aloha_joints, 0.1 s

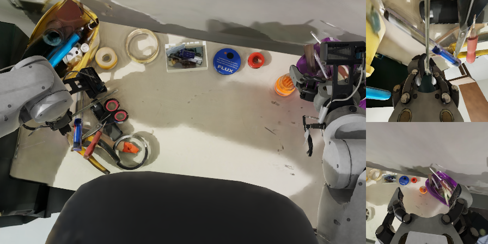R joints -88 -80 92 -126 -77 -4 63, 462 -237 220, 81 14 -57, 16 -99 -1, 121. L joints 34 -33 -8 -102 28 0 -75, 301 299 48, -10 11 -99, -74 -67 0, 6. Camera 183 -1 1047, 16 2 -99, 14 -99 0
[0.592, -0.578, -0.146, -1.779, 0.493, 0.004, -1.309, 0.05, -1.539, -1.395, 1.611, -2.191, -1.341, -0.066, 1.103, 1.00]

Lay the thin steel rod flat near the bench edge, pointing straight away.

[0.592, -0.575, -0.146, -1.787, 0.496, 0.006, -1.310, 0.00, -1.539, -1.395, 1.611, -2.191, -1.341, -0.066, 1.103, 1.00]
